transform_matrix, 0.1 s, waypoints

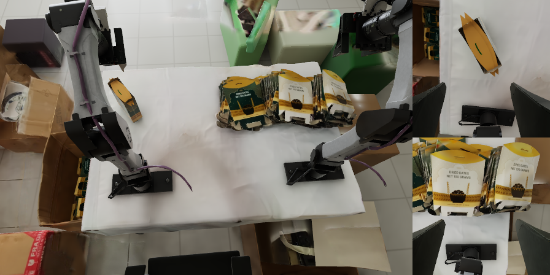R 275 -357 319, 52 0 -86, -1 -100 0, 87. L 288 366 276, 43 7 -90, 10 -99 -2, 77. Camera -225 132 872, 41 -6 -91, -8 -100 3
right matrix: 0.855 -0.012 0.518 0.275 -0.012 -1.000 -0.004 -0.357 0.518 -0.002 -0.855 0.319; gripper: 0.087
left matrix: 0.897 0.104 0.430 0.288 0.084 -0.994 0.066 0.366 0.434 -0.023 -0.901 0.276; gripper: 0.077

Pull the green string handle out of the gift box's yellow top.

left matrix: 0.872 0.269 0.410 0.290 0.220 -0.962 0.163 0.373 0.438 -0.052 -0.897 0.263; gripper: 0.066
